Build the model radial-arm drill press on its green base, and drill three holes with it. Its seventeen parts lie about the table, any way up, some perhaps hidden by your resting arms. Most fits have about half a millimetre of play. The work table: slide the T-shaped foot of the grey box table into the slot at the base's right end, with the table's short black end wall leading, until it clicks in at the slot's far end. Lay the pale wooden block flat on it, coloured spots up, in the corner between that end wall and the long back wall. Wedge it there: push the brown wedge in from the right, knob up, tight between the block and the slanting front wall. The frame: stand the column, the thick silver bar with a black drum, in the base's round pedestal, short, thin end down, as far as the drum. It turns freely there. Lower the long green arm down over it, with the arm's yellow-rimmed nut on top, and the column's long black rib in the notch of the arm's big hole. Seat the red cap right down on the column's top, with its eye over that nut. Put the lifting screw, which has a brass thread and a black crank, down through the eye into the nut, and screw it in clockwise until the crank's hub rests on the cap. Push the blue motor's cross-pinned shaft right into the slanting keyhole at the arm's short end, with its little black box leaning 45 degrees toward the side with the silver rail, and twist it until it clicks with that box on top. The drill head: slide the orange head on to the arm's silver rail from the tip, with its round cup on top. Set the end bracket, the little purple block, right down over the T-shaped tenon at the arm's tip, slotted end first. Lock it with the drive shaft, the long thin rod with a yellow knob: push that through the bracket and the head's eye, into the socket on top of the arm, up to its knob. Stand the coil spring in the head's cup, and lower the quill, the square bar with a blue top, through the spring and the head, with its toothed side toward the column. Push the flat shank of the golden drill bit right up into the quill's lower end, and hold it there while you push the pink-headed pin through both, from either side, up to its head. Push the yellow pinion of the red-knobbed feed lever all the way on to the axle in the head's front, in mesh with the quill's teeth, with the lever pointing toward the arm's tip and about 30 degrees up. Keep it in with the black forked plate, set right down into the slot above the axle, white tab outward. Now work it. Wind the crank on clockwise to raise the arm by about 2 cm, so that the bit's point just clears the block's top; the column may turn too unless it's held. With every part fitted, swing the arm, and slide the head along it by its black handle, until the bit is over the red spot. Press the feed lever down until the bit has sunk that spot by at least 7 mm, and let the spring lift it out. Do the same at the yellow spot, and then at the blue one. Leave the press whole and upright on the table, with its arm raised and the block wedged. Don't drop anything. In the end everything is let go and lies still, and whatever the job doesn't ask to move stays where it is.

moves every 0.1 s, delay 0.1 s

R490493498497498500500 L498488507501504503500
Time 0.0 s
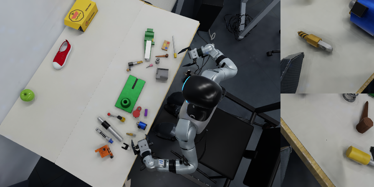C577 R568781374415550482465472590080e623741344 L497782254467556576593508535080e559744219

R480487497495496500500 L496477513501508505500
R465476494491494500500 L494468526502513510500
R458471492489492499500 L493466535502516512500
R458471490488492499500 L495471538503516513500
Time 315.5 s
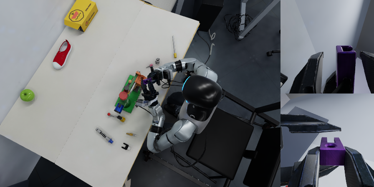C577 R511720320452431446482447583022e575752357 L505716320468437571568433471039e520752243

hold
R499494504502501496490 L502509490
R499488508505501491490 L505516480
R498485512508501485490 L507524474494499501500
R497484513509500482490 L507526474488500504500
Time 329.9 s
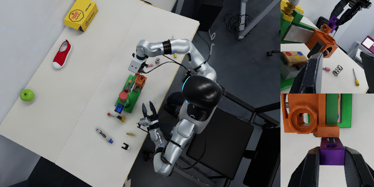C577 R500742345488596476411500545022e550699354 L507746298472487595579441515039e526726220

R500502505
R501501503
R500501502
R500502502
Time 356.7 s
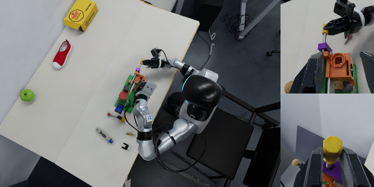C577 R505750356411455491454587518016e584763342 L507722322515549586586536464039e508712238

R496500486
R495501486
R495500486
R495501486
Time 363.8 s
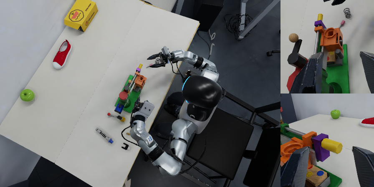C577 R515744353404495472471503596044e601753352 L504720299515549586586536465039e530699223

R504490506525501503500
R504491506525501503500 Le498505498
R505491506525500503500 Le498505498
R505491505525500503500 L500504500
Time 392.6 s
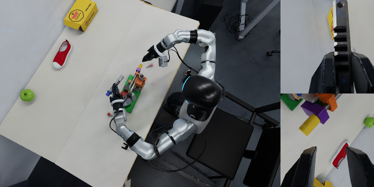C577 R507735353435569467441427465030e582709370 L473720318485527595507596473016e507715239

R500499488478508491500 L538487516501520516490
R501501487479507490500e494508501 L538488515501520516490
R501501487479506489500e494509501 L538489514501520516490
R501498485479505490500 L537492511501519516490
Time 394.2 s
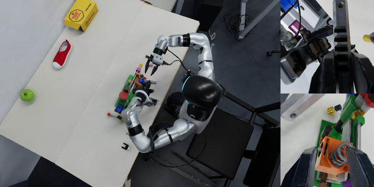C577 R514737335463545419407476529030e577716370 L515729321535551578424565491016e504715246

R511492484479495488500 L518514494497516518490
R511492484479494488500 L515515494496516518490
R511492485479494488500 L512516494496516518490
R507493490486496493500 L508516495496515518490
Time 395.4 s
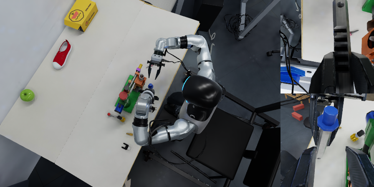C577 R518735329475525406403501526030e575720370 L518748314522583552403512521016e502715253

L498508503499504508490e501491501
L499507503500504506490
L500508504499504505490
L499506504500504506490
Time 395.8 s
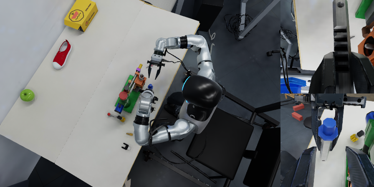C577 R518734329475525406403501526030e575719370 L516752314516586549403504524016e502713254

L500504503500504505490
L501501503501503503490e500495501
L503500503e500495501
L503499504
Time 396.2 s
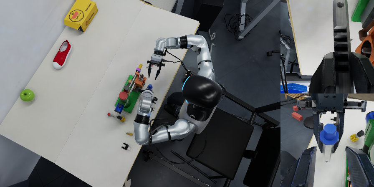C577 R518734329475525406403501526030e575719370 L515753314513587548403500526016e502713254

L504499503
L503498503
L502498503
L502498502
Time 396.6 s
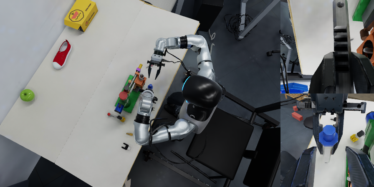C577 R518734329475525406403501526030e575719370 L516753315514587548404501527016e502712254

L501498501
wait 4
R500501497
R499502495
R499502492
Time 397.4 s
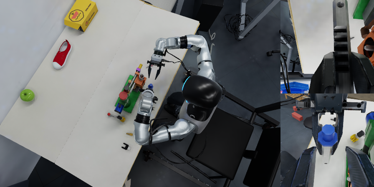C577 R518734328475524406403501526030e575720370 L516753315514586549404501527016e502712254

R499503492
R499504492
R499504492500501499500
R499504491
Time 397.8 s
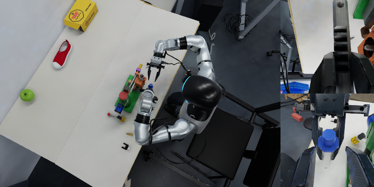C577 R517735325475524406403501526030e574720370 L516753315514586549404501527016e502712254

R499504491
R500504494
R499504495
R499504494
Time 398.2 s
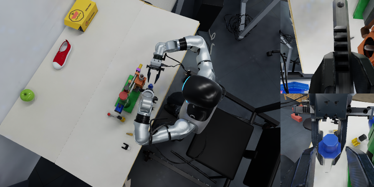C577 R517736323475524406404501526030e574720370 L516753315514586549404501527016e502712254

R498505493
R499504494
R499504494
R499504493
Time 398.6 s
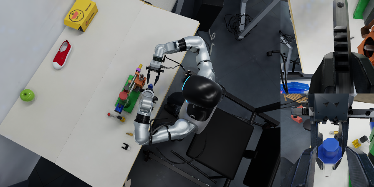C577 R516736321475523406404502527030e573721370 L516753315514586549404501527016e502712254

R499505492
R499504494
R499503497
R500502499
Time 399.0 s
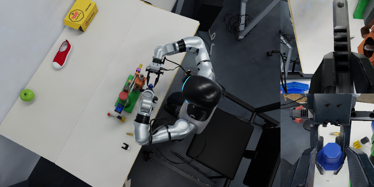C577 R516737318475523406404502526030e572721370 L516753315514586549404501527016e502712254

R500502500
R500502500
R500502500
hold
hold
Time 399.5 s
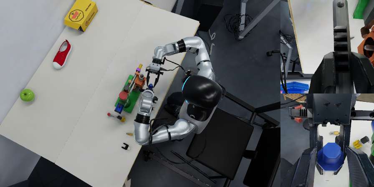C577 R516737318475524406404502527030e572721370 L516753315514586549404501527016e502712254

hold
hold
R500500500499500500470
R500500500499500500470
R500500500499500500484
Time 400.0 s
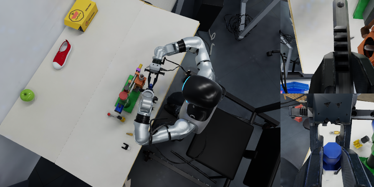C577 R516737318475524406404502526016e572721370 L516753315514586549404501527016e502712254

R500500500499500500485
R500500500499500500485
R500500500500500500485
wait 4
L501500501500500500525
L503499501500501499525
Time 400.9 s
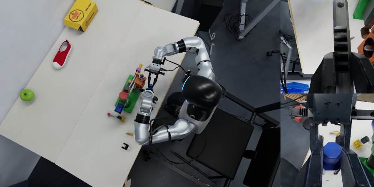C577 R516737318475524406404502527016e572722370 L516752315514586549404501527019e502712254

L503499500500501499520
L502500500
hold
hold
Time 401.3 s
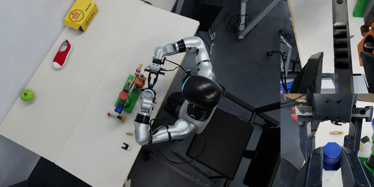C577 R516737318475524406404502527016e572722370 L516752315514586549404500528039e502712254

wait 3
L498491492
L495481486
L493479484506500494500
L494485486511500488500
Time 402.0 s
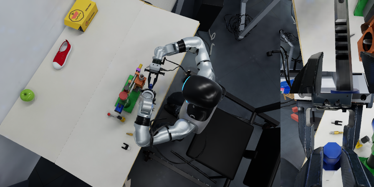C577 R516737318475524406404502527016e572721370 L516747312518585550404504528039e503711250

R498489502 L494491491515500484500
R497478504501501499490 L497492496517501484500
R496466507502502499490 L497493498516501485500
R495461509503504498490 L497493499515500487500
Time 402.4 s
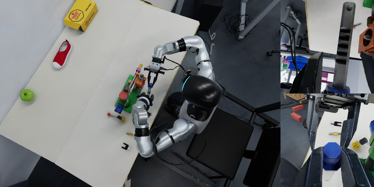C577 R515731319474527407404501527016e571718370 L514746308534569563406520528039e507714240

R495467508502503498490 L497494500512500490500
R494468510502504498490 L497495499511498489500
R492467512503504498490 L497496498511497488500e508500489
R492469511503504498490 L497496497510496489500e507499490
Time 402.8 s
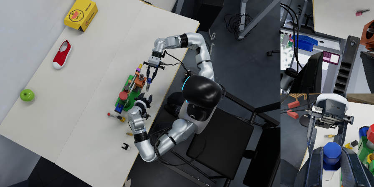C577 R513719322471532410405500530016e570711369 L513744308540556573409529529039e509716235

R489472516505506497490 L499497497510496487500
R486473520507508496490 L499499497510496485500
R486478520507508497490 L498498497508496487500
R484500524508509495490 L498496497509495486500
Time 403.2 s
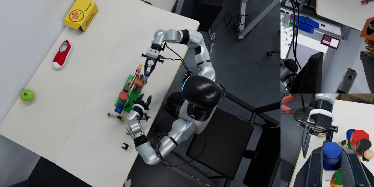C577 R509708327466538414407499536016e567704366 L513744307544540580413539528039e512718232

R482517528509510495490 L498496496510493483500
R486517521508508497490 L497497496510491480500
R493509511504504499490 L496495496511491480500
R498502503 L496495496510491480500
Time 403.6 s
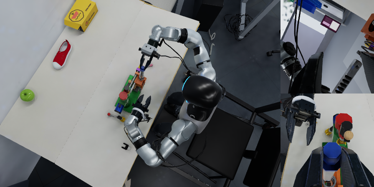C577 R505712333461546420410500544016e565703365 L512743306544522587420554526039e514720230

R499501502 L496496495509490480500
R499501502 L496496495508490479500
L496496495507489479500
L496496495506489478500
